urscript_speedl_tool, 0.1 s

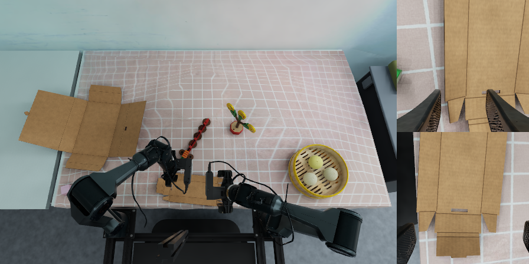R 80 930 105, -26 95 18, 0 -19 98, 99. L -101 966 171, 13 97 -20, -9 -19 -98, 41. Camera 1016, 0 94 35, 100 0 0

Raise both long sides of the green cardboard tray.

speedl(in_tool([0.000, 0.000, 0.000, 0.00, 0.00, 0.00]), a=5) # right
rq_move(0) # right
speedl(in_tool([-0.007, -0.010, 0.060, 0.00, 0.00, 0.00]), a=5) # left
rq_move(153) # left
